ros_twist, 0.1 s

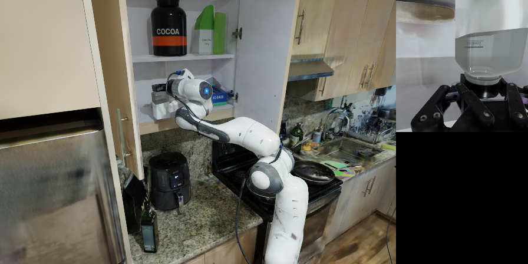R 668 281 829, 96 27 -10, -27 96 0, 56. Camera -436 609 1047, 83 -41 -38, -45 -89 0

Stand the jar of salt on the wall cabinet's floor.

twist: {linear: {x: 0.147, y: -0.002, z: -0.009}, angular: {x: 0.00, y: 0.00, z: 0.00}}
gripper: {position: 0.016}
